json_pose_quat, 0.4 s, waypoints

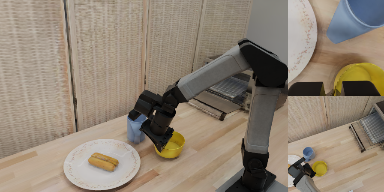R 276 132 47, 43 -11 -90, 20 -96 21, 3. Camera -177 596 557, 70 -58 -42, -62 -78 4
{"arm": {"position": [0.276, 0.132, 0.047], "rotation": [0.083, 0.966, 0.123, 0.210], "gripper": 0.003}}

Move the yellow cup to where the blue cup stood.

{"arm": {"position": [0.279, 0.135, 0.044], "rotation": [0.082, 0.966, 0.119, 0.214], "gripper": 0.000}}
